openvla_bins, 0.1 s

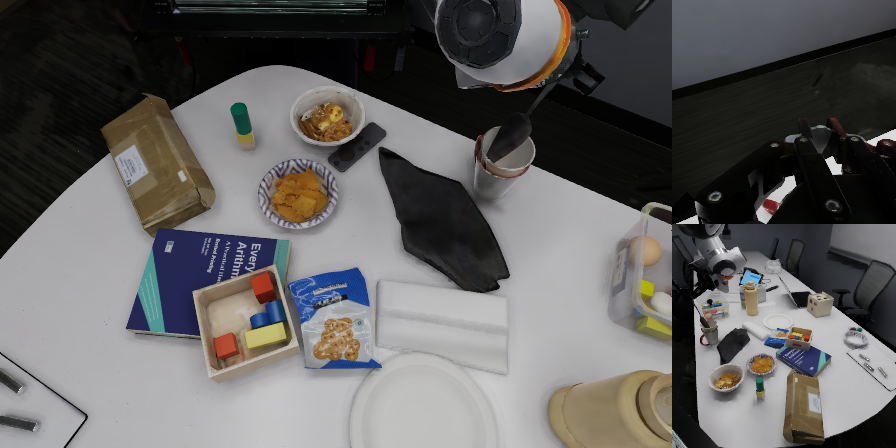R 329 -229 607, 63 -20 75, 61 72 -32, 20. Camera 732, -1 -45 -89

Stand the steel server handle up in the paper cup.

128 129 130 127 128 128 1
